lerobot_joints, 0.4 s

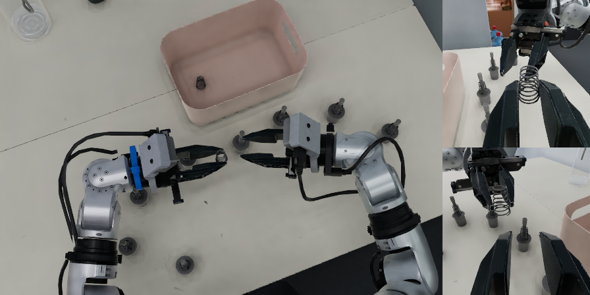R joints -19 -37 -5 -5 26 23 63, 311 -108 143, 41 89 -22, 91 -42 0, 25. L joints -51 20 -23 29 -28 9 -73, 307 -56 155, -12 -99 -6, -99 12 2, 17. Camera 73 17 954, 29 -10 -95, -32 -95 0
{"right_j1.pos": -19.1, "right_j2.pos": -36.9, "right_j3.pos": -5.0, "right_j4.pos": -5.4, "right_j5.pos": 26.3, "right_j6.pos": 23.2, "right_j7.pos": 63.3, "right_grip.pos": 31, "left_j1.pos": -51.4, "left_j2.pos": 19.9, "left_j3.pos": -22.5, "left_j4.pos": 29.1, "left_j5.pos": -28.1, "left_j6.pos": 8.7, "left_j7.pos": -72.6, "left_grip.pos": 20}

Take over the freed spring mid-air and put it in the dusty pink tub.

{"right_j1.pos": -23.8, "right_j2.pos": -36.8, "right_j3.pos": -4.8, "right_j4.pos": -5.5, "right_j5.pos": 31.1, "right_j6.pos": 23.9, "right_j7.pos": 68.7, "right_grip.pos": 31, "left_j1.pos": -51.4, "left_j2.pos": 19.9, "left_j3.pos": -22.5, "left_j4.pos": 29.1, "left_j5.pos": -28.1, "left_j6.pos": 8.7, "left_j7.pos": -72.6, "left_grip.pos": 2}
